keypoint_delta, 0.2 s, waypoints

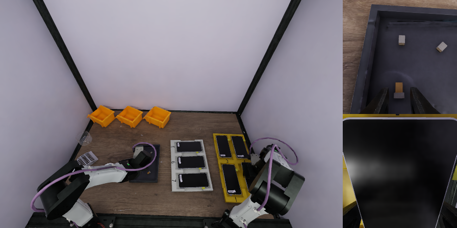R 457 821 308, 3 100 4, 100 -3 -4, 76. L -170 823 395, -3 75 66, 100 -2 7, 21. Camera 859, 1 73 69, 100 -1 0

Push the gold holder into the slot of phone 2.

R499501500541498497459501500 L500500500504500500496500500
